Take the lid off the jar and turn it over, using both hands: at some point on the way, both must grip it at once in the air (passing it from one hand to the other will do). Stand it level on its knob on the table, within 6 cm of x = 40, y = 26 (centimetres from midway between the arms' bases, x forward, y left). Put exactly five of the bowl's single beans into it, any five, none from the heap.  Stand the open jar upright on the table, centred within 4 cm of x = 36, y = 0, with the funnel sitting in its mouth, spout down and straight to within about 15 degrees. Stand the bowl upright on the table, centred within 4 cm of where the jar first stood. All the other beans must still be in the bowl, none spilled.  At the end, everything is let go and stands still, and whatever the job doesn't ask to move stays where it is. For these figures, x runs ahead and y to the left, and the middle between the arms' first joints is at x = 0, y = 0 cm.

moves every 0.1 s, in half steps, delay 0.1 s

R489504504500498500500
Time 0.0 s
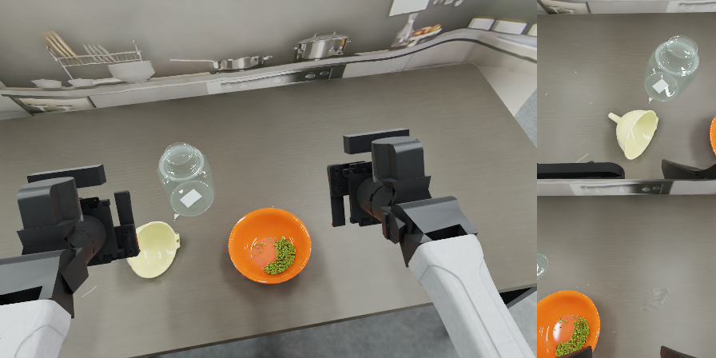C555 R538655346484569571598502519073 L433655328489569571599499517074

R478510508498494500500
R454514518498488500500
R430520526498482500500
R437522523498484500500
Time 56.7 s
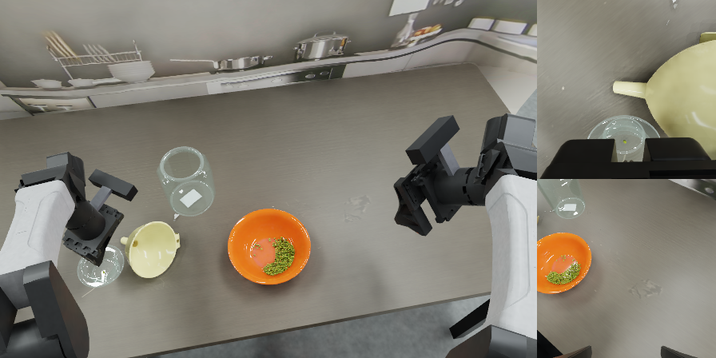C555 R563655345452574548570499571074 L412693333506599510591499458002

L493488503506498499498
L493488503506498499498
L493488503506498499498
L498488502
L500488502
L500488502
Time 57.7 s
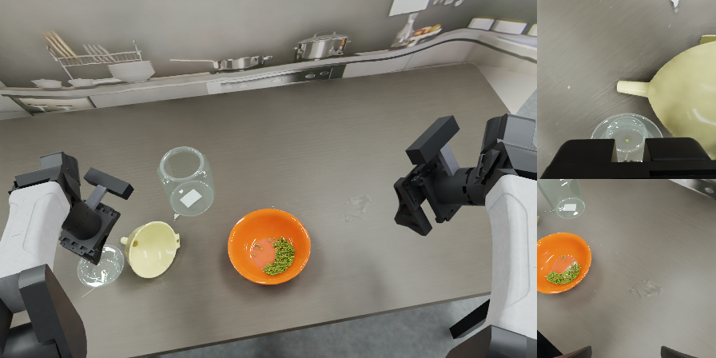C555 R563655345452574548570499571074 L412692333506599513591500458002

hold
L500508502
L500516502
L500516498
L503520494
L503520496
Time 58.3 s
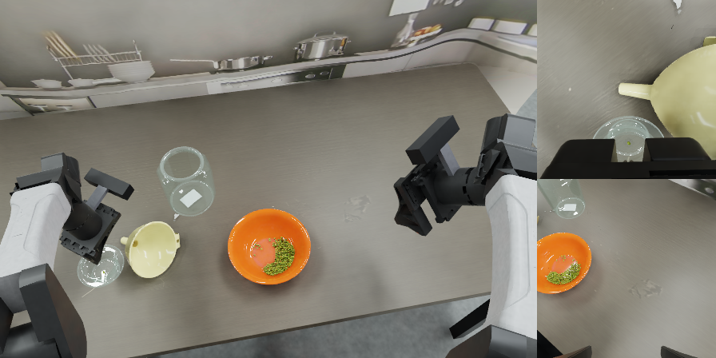C555 R563655345452574548570499571074 L412693334506599514591501458002

L503524496
L503522496
L503524496
L503526496
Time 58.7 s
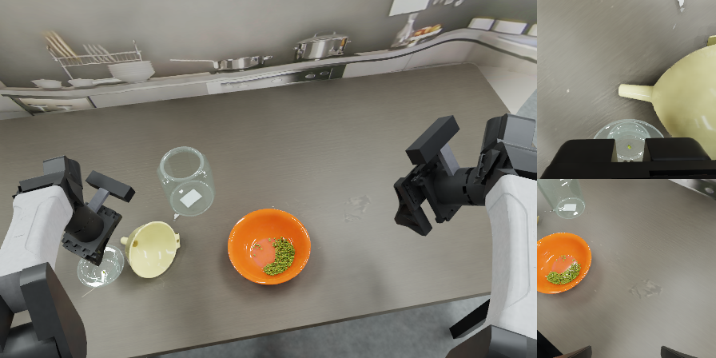C555 R563655345452574548570499571074 L411695334505599515591501458002

L503522496
L503518494
L503516496
L503516496
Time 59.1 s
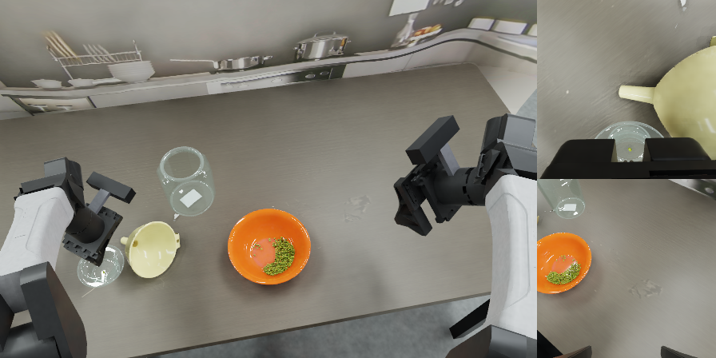C555 R563655345452574548570499571074 L411696334505599515591502458002

L503516496
L503516496
L503516496
L503516496
L503516496
L503516496
L503514496
L502508498
hold
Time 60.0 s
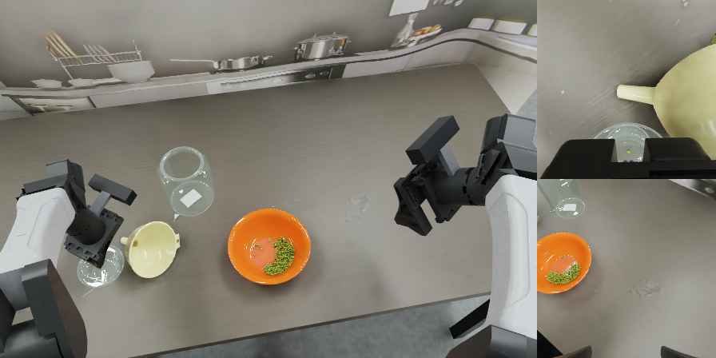C555 R563655345452574548570499571074 L412698334506599513591500458002

hold
hold
L500500500500500500514
L500500500500500500509
L500500500500500500508
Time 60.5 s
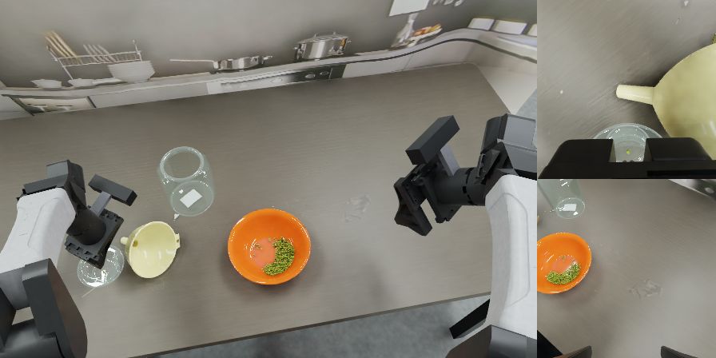C555 R563655345452574548570499571074 L412698334506599513591500458009

hold
hold
hold
hold
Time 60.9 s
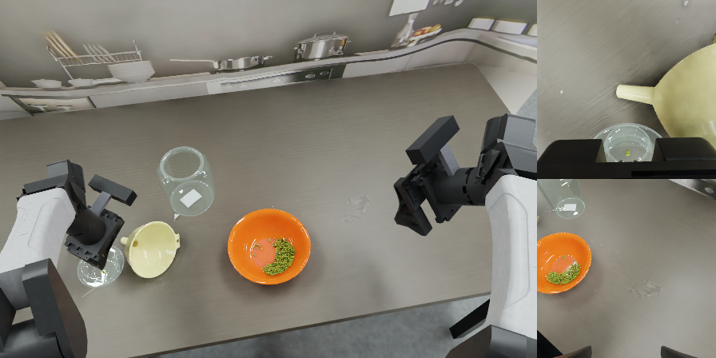C555 R563655345452574548570499571074 L412698334506599513591500458012

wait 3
L496482511506500501500
L494464521509500504500
L493436529513502504500
L492408535515502505500
L498388536517500505500
L506376536519498505500
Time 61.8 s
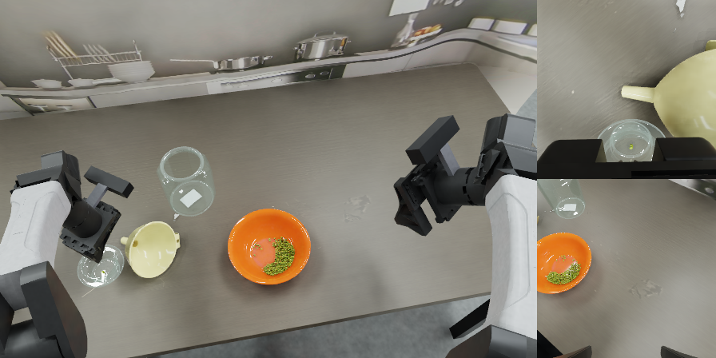C555 R563655345452574548570499571074 L411691336505599515591501458012

L532382524514490502500
L556392514508484499500
L576418505502476498500
L582442504500470498500
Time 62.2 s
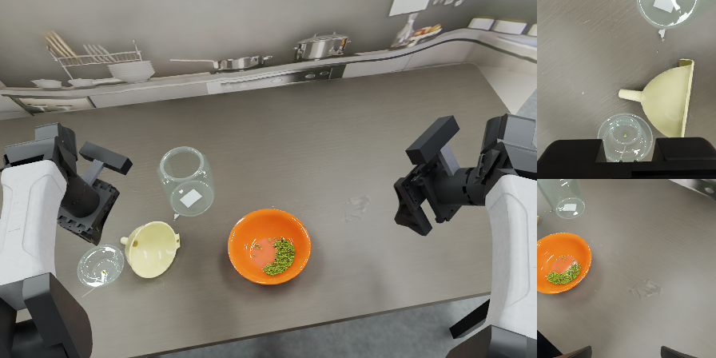C555 R563655345452574548570499571074 L417676338506598517592501461012

L573458499498468498500
L573470503500466500500
L574480507500464502500
L578486510500464502500
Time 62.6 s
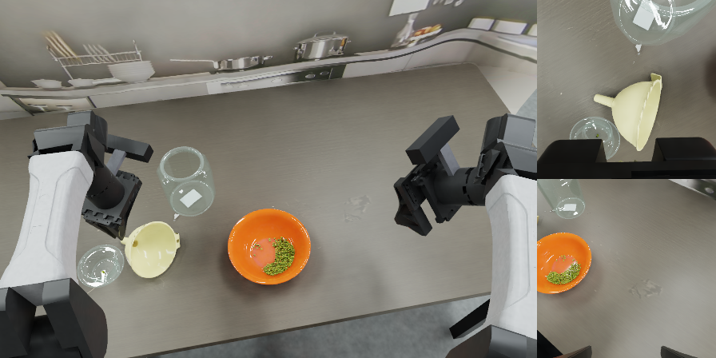C555 R563655345452574548570499571074 L430672338506599514596498473012

L581490512500466502500
L580496516502466502500
L580500518502466502500
L581500522504466501500
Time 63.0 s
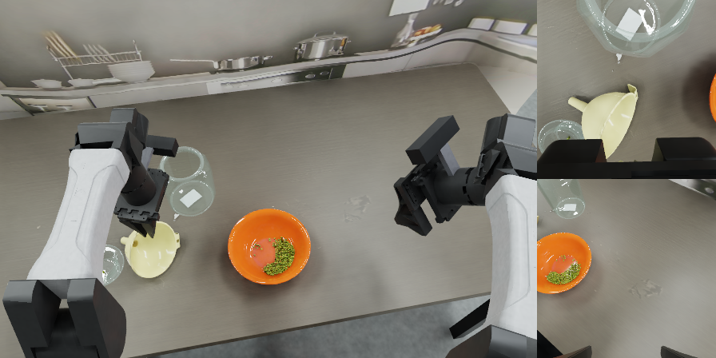C555 R563655345452574548570499571074 L444673339504599512599498485012

L581500526506466501500
L580502528506466501500
L555496524506474501500
L555498524508474501500
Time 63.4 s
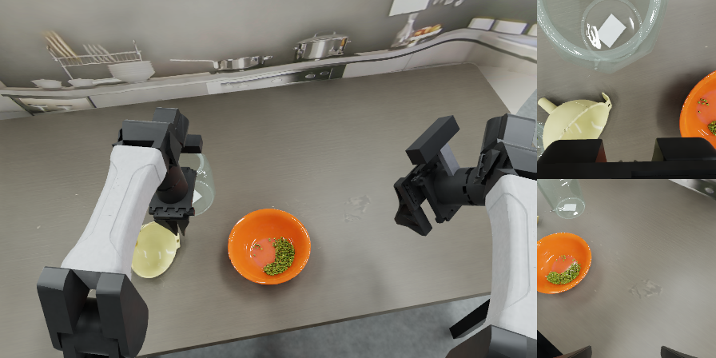C555 R563655345452574548570499571074 L458676342502599512600498498012

L563498525508472501500
L574500529508470501500
L563498523508478501500
L562500515504476501500
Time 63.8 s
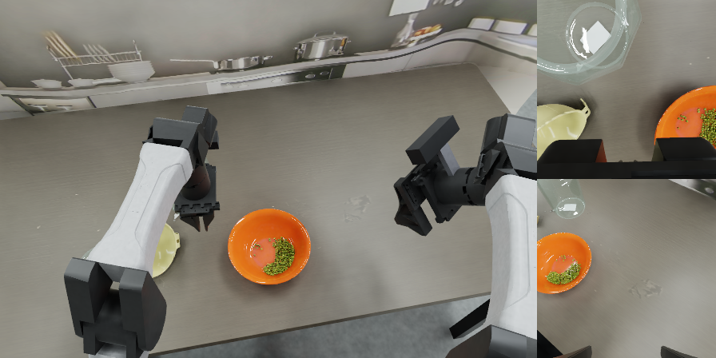C555 R563655345452574548570499571074 L469678345500599513600498508012

L565498511504472501500
L574502515506468499500
L565502510506474499500
L566508508504474501500
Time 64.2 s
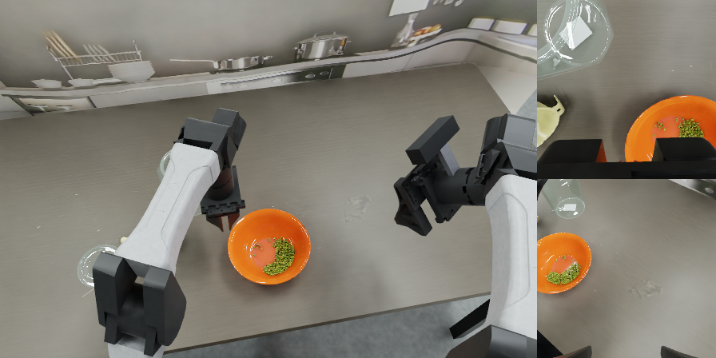C555 R563655345452574548570499571074 L480680347499599513598498519012

L559510510504474501500
L557512512506474501500
L546510506504480501500
L533510508504484501500
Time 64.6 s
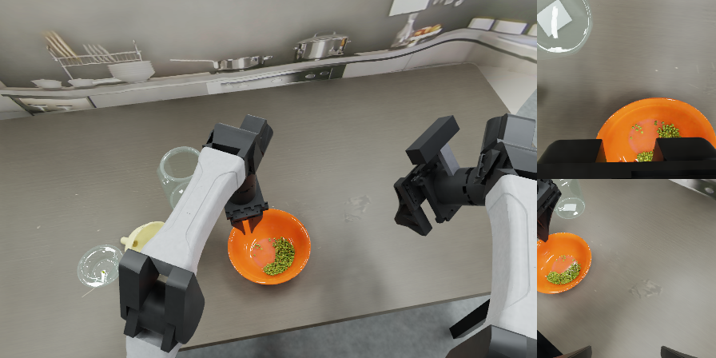C555 R563655345452574548570499571074 L490684347498599513596499528012

L523510510504488501500
L516512511504492501500
L516510513506494501500
L513506508506496501500
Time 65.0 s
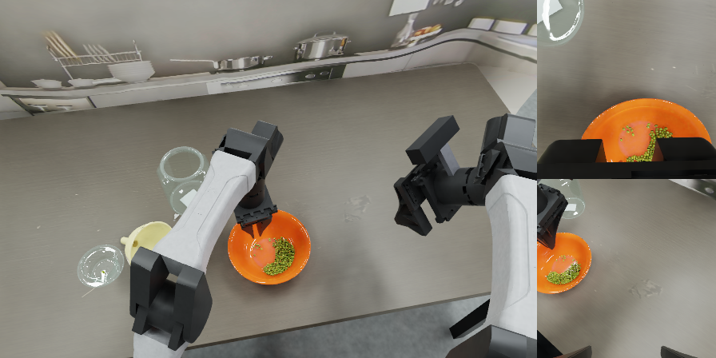C555 R563655345452574548570499571074 L493687347497599512594499533012

L509508506
L506512501
L504514499
L506514499
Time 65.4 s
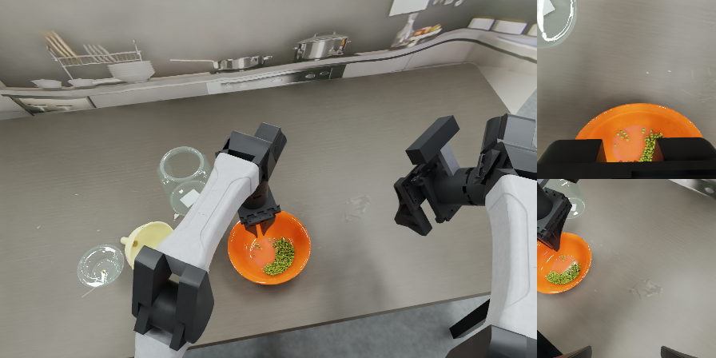C555 R563655345452574548570499571074 L495690348497599513594498534012

L505506497
hold
hold
L502496500
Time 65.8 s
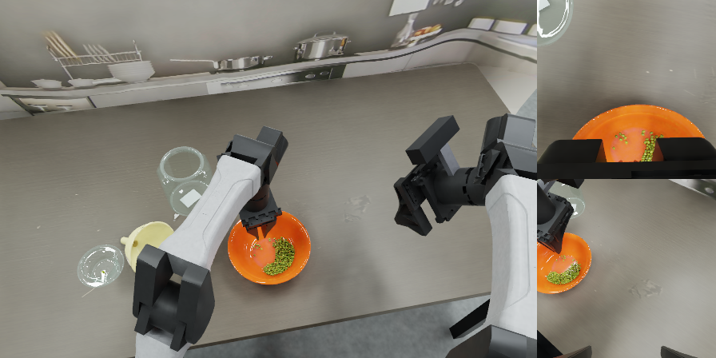C555 R563655345452574548570499571074 L495691348497599513594499534012

L502496500
hold
L500496500
L500496502
L500496502
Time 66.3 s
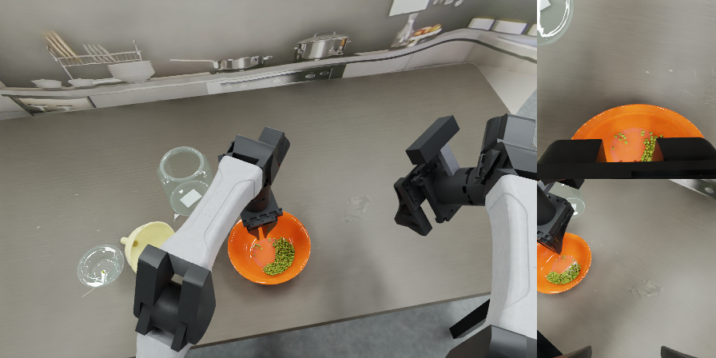C555 R563655345452574548570499571074 L496692348496599513594499534012

L500494500
L500496500
L500496500
L500496500
L499508494498494500500
L496522487496488499500
L496532487496482499500
L497524493499478496500
